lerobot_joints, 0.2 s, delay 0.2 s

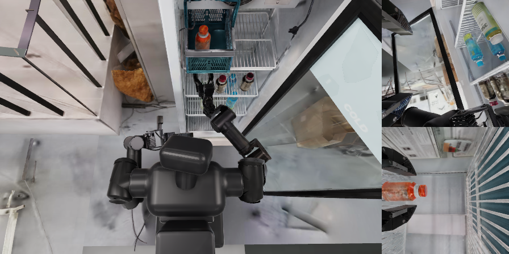R joints -21 -25 38 -109 -31 16 -37, 617 -82 404, 99 12 0, 12 -99 -1, 61. L joints 12 8 5 -120 66 82 -15, 291 -24 225, 19 -93 -31, -26 -35 90, 106. Camera -35 -16 1344, 32 0 -95, -1 -100 0
{"right_j1.pos": -20.7, "right_j2.pos": -24.9, "right_j3.pos": 37.9, "right_j4.pos": -108.8, "right_j5.pos": -31.0, "right_j6.pos": 15.5, "right_j7.pos": -37.0, "right_grip.pos": 57, "left_j1.pos": 12.2, "left_j2.pos": 8.2, "left_j3.pos": 4.7, "left_j4.pos": -119.8, "left_j5.pos": 66.5, "left_j6.pos": 81.7, "left_j7.pos": -14.8, "left_grip.pos": 100}

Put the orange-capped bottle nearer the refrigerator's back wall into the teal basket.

{"right_j1.pos": -22.9, "right_j2.pos": -22.7, "right_j3.pos": 38.2, "right_j4.pos": -104.4, "right_j5.pos": -30.3, "right_j6.pos": 14.5, "right_j7.pos": -36.1, "right_grip.pos": 57, "left_j1.pos": 12.2, "left_j2.pos": 8.2, "left_j3.pos": 4.7, "left_j4.pos": -119.8, "left_j5.pos": 66.5, "left_j6.pos": 81.7, "left_j7.pos": -14.8, "left_grip.pos": 100}
